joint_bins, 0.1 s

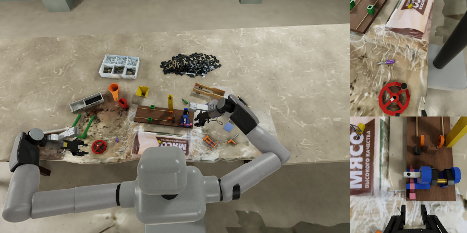R joints 75 65 -72 -103 32 43 66, 419 -163 73, 10 48 -87, 98 -18 1, 27. L joints -17 117 43 -88 -57 -20 -80, 274 457 101, 8 -54 -84, -98 -18 2, 40. Camera -122 -22 1145, 48 -1 -88, -5 -100 -1

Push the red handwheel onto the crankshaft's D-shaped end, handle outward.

128 128 128 128 128 128 128 98 142 119 107 133 138 132 128 143
